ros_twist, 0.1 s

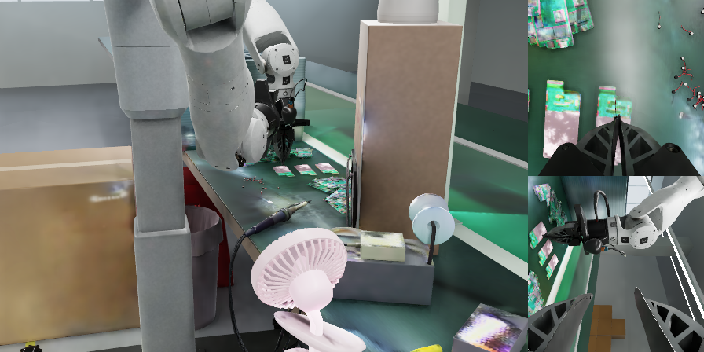R 221 -54 219, 49 87 -1, 1 1 100, 47. L 300 182 36, 2 -15 -99, -99 -10 -1, 2. Camera -35 -1157 450, 20 93 -31, 98 -21 0

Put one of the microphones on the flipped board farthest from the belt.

right_twist: {linear: {x: 0.000, y: 0.000, z: 0.000}, angular: {x: 0.00, y: 0.00, z: 0.00}}
right_gripper: {position: 0.047}
left_twist: {linear: {x: 0.002, y: 0.018, z: -0.009}, angular: {x: 0.00, y: 0.00, z: 0.00}}
left_gripper: {position: 0.000}
